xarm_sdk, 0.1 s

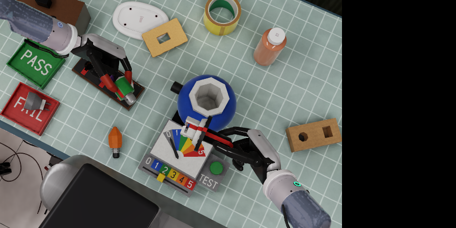R 391 -54 294, -5 100 2, 70 4 -71, 25, tips -13 72 144, -28 112 142, -27 76 81, -46 83 80, -63 89 75. L 408 181 246, -40 -91 -6, 63 -23 -75, 35, tips 13 66 143, 28 118 141, 26 80 79, 43 81 74, 61 89 69. Camera 230 -36 1109, 19 10 -98, 47 -88 0
right.set_servo_cartesian([391.0, -54.3, 293.5, -88.7, -44.4, 1.7])
right.set_gripper_position(211)
right.move_thumb(-12.6, 72.5, 144.4)
right.move_index(-28.1, 112.3, 142.5)
right.move_middle(-27.3, 76.4, 81.3)
right.move_ring(-45.9, 82.6, 79.6)
right.move_little(-63.5, 88.9, 74.8)
left.set_servo_cartesian([407.9, 180.8, 245.9, -94.3, 41.6, 153.3])
left.set_gripper_position(295)
left.move_thumb(13.2, 66.3, 143.4)
left.move_index(28.2, 117.6, 141.4)
left.move_middle(25.9, 79.6, 79.0)
left.move_ring(43.2, 81.5, 74.2)
left.move_little(61.1, 89.0, 69.1)

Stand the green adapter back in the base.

right.set_servo_cartesian([391.1, -54.3, 293.6, -88.7, -44.4, 1.8])
right.set_gripper_position(0)
right.move_thumb(-12.6, 71.9, 144.7)
right.move_index(-28.1, 111.7, 142.2)
left.set_servo_cartesian([415.0, 198.0, 237.9, -101.4, 47.3, 144.2])
left.set_gripper_position(0)
left.move_thumb(13.2, 66.0, 143.5)
left.move_index(28.2, 117.3, 141.3)
